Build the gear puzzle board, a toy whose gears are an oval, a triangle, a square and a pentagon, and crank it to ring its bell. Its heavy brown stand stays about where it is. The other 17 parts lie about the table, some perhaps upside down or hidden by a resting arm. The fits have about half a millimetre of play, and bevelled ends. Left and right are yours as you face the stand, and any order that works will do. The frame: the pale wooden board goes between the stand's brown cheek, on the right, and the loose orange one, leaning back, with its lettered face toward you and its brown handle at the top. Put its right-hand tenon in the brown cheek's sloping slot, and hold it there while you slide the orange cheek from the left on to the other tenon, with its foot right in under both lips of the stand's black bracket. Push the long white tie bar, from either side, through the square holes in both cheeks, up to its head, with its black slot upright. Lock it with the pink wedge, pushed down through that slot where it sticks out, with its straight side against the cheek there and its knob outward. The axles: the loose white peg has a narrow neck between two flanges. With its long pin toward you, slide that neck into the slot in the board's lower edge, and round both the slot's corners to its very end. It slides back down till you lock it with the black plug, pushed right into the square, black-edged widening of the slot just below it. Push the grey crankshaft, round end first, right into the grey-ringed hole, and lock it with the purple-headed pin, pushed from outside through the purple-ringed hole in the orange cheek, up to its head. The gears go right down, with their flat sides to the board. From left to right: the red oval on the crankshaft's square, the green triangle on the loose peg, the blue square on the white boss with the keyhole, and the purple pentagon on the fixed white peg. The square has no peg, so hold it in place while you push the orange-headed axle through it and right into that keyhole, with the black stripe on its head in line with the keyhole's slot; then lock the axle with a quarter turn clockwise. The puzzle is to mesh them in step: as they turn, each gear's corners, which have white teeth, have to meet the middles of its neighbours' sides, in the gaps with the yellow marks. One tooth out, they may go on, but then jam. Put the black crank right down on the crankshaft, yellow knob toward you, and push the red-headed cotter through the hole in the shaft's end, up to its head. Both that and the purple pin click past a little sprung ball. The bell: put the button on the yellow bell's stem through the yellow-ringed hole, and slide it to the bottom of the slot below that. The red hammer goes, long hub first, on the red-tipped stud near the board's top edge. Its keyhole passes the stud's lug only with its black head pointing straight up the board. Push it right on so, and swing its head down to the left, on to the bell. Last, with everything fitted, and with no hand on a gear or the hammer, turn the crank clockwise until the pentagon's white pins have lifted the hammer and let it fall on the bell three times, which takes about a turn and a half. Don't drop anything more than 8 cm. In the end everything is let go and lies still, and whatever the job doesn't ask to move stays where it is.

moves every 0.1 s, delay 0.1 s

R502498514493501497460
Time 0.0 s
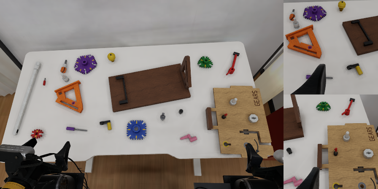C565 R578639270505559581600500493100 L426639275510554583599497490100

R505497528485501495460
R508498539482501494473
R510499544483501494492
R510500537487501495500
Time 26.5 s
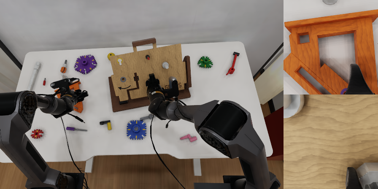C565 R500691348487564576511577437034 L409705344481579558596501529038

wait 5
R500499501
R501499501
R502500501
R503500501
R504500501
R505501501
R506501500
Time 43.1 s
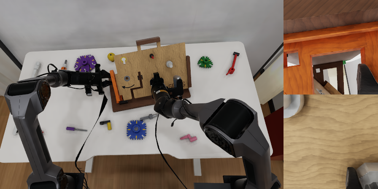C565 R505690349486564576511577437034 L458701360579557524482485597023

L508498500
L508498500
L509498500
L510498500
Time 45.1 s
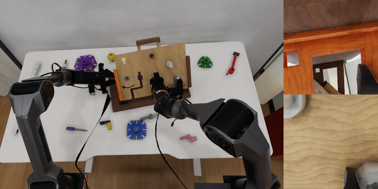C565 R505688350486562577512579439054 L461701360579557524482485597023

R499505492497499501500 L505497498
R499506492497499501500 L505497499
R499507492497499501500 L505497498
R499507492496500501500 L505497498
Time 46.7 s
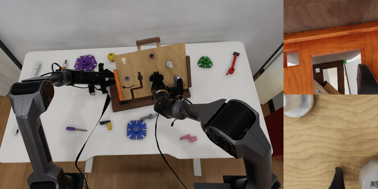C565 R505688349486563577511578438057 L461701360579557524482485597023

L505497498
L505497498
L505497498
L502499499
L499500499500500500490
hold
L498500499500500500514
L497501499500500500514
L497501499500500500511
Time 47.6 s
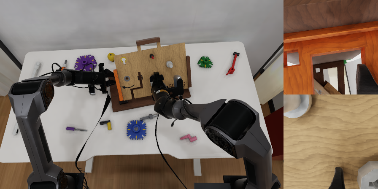C565 R505689349486563576511578438057 L463700360580556522484485598034

L491502502
L488504504500497502500
L488504504500497502500
L488503504500497502500
L490503503500497502500
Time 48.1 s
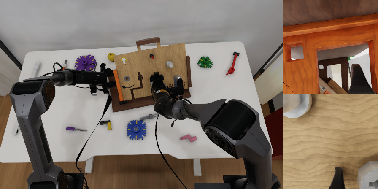C565 R505689349486563576511578438057 L464700359580556521484486598035

L492503502
L495503502
L498502500
hold
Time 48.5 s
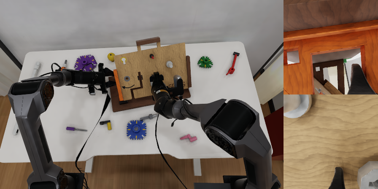C565 R505689349486563576511578438057 L461701360579557523482485597035

hold
hold
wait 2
R501494490499499500500 L490493497501501501500
R502487479 L481486494
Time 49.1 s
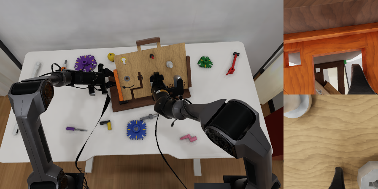C565 R505689348486563576511577438057 L461701360579557523482485597035

R489481475499492501480 L470483497506504504500
R474476478500485501480 L464483500510507506500
R474481485501486501490 L472488500509508506500
R468484489502482500500 L474491504512510508500
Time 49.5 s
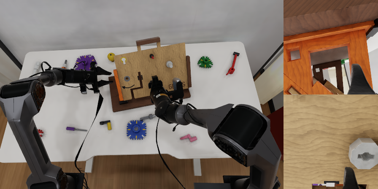C565 R500684341478565573517576438038 L450696360576560526485478596035

R463485491502479500500 L475492508515512510500
R457484490503475499500 L472493510517513512500
R454481490503474499500 L470493511517514513500
R456480489504474498500 L468493511517514513500
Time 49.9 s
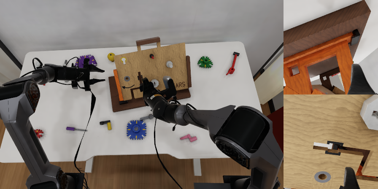C565 R489682338462565566532576444038 L442695363572564527500461592035

R460482487504474496500 L467494510517514514500
R464484485504474495500 L466495509516514515500
R466486484504474494500 L465495509516514515500
R468486483505475495500 L463494509515514516500
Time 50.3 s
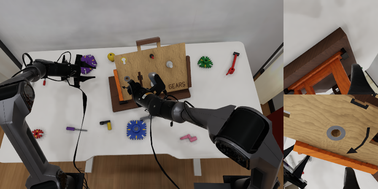C565 R477678333448566554550575456038 L430693367565570530519446582035

R470486482505475495500 L463494508515514516500
R472487482506475495500 L462495507514514516500
R473487481506475495500 L461495507513514517500
R475487481507475495500 L459496506512514517500
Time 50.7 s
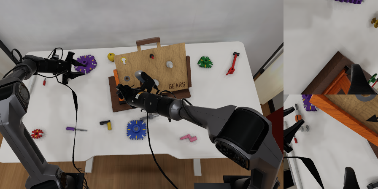C565 R468675328439567542563573475038 L418691371557575534540439568035

R476488480507474496500 L458498504511514518500
R479489479507474495500 L457501502510515518500
R480489479507475496500 L456505500509515519500
R484490480506477495500 L455508498507515519500
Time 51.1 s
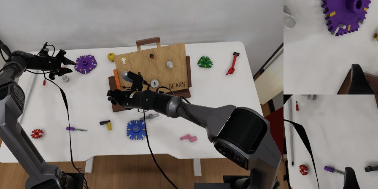C565 R462672321433568528571571498038 L404690373547580537561441553035

R488491481508477494500 L454511496506515518500
R492494486506483495500 L467509497504511513500
R495495488506484494500 L468511495503511513500
R496496488506483493500 L464512494502512514500
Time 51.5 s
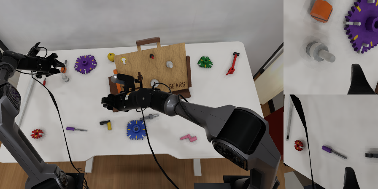C565 R459670316432571517573566517038 L391692372538585537576449540035

R497496490505486494500 L470511495502510512500
R500497490506485493500 L466511494501511513500
R501498491507484492500 L462512492501512514500
R501498493506486493500 L467511493501511513500
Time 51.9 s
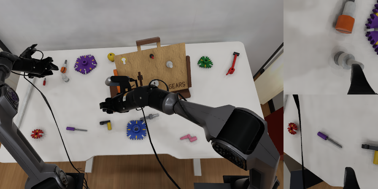C565 R459670312435575510574560530038 L382694371531588536585458531035

R503498494506486493500 L465511491500511513500
R506498494507485491500 L461511490500512514500
R505498495507487492500 L465510492500511512500
R507498497507487491500 L464510489499511513500
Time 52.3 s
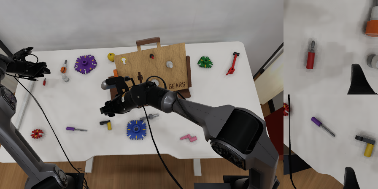C565 R461670310442581504573550547038 L370697369521591535594472518035

R509498498507486490500 L461510487499512514500
R508498499507488491500 L466509488498511512500
R509498500507488491500 L466509488498510512500
R509498502507489492500 L469508489498510511500
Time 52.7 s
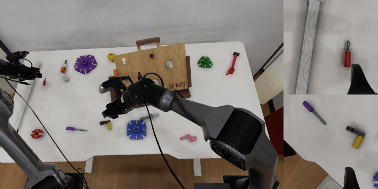C565 R464670308451587502571539559038 L358699366512594533599484507035

R509498502506490492500 L471508489498509510500
R508498503505492493500 L475507491498508509500
R504498502504495496500 L484506494498505506500
R504498503504495496500 L486505494498504505500
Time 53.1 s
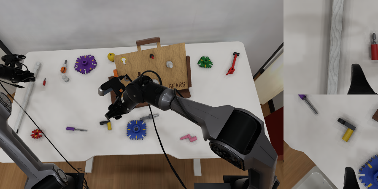C565 R467671309457590502568531567038 L351701363507595531600493499035

R505497504504495495500 L487504494498504504500
R506497504504494495500 L487504495498504504500
R505497504504495495500 L487504495498504504500
R504497503504495496500 L488505494498503504500
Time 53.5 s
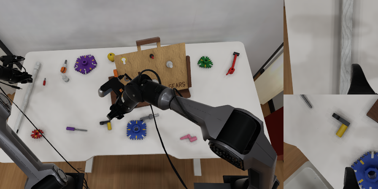C565 R469671309462593502566525571038 L348701363504595530600498495035

R504497504504495496500 L489505494498503503500
R504496504504495496500 L489505494498503503500
R503496504503497497500 L491505495498503502500
R501497503503498499500 L494504496499502502500
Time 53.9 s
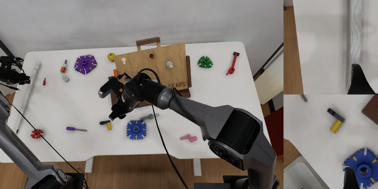C565 R471670310466594503564521574038 L345701361502596529600501493035

R499497502 L496504497
R498497502 L498504497
R499497502 L498503498
R499497502 L497502498
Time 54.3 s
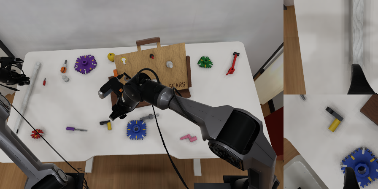C565 R471670310467594503563520575038 L345702361502596529600501492035

R499498502 L497502498
R498497501 L498502499
R498497501
R499498501
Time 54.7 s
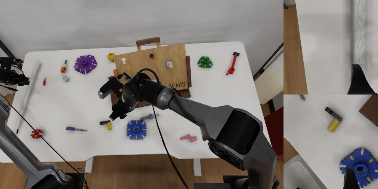C565 R471670310467594504563519575038 L344702360501596528600501491035

R499498501
R499498501
hold
hold
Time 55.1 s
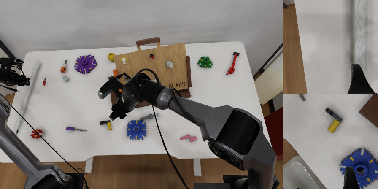C565 R471670310467594504563519575038 L344702360501596528600501491035

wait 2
L499510505
L498518508
L497519507500499501500
L499519507
L500515508
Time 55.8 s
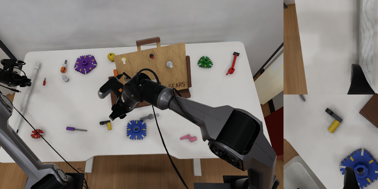C565 R471670310467594504563519575038 L343709361501596528600502491035

L501512509
L502510508
L502508507
L503507506
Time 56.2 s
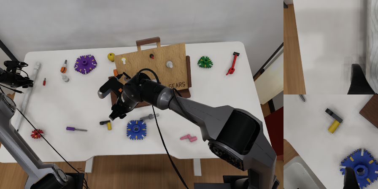C565 R471670310466594504563519575038 L343713363500596528600502491035

L503507506
L503507507
L503506507
L503503505
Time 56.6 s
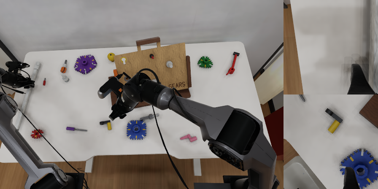C565 R471670310466594504563519575038 L343715364500596528600502491035

L502501504
L502500504
L502500504
L502499504500499500464
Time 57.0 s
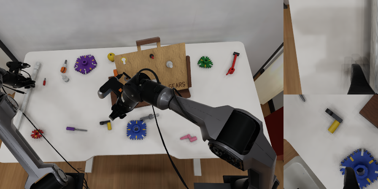C565 R471670310466594504563519575038 L343715364500596528600502492035

L502499503500500500464
L502500502500500500480
L502501500500500499487
L501500500500500499487
